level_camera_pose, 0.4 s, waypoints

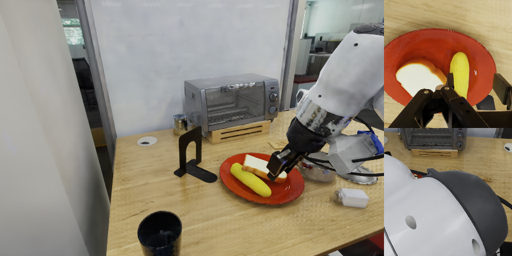R 212 320 419, -18 94 29, -85 0 -52, 55. Camera 433, -1 41 91, 100 3 0
R553580355482594529415500448055

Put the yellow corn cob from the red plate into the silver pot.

R552598361482594529415500448055
